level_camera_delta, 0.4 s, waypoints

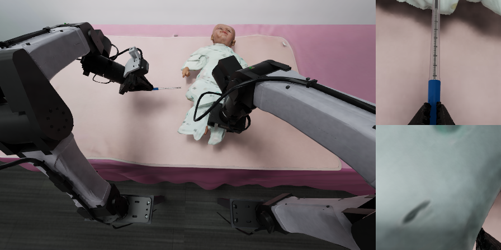R 102 466 203, -10 99 5, 96 11 -25, 56. L -142 428 339, 74 67 2, 4 -2 -100, 7. Camera 561, -1 91 41, 100 1 0

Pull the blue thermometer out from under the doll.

R478562508523514494461 L500502501500500500493
